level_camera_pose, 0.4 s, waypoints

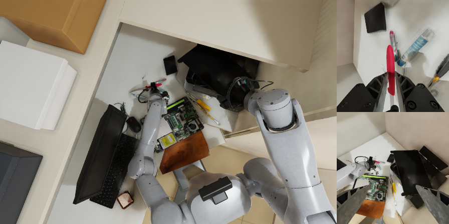R 220 759 224, -27 83 49, 84 -4 53, 82. L -97 1240 378, -14 72 68, 14 69 -71, 12. Camera 1309, 0 98 18, 100 0 0
R555690306473583549584496553082 L476810345486572568514569429012

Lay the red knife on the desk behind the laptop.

L458818352483572568518570431000
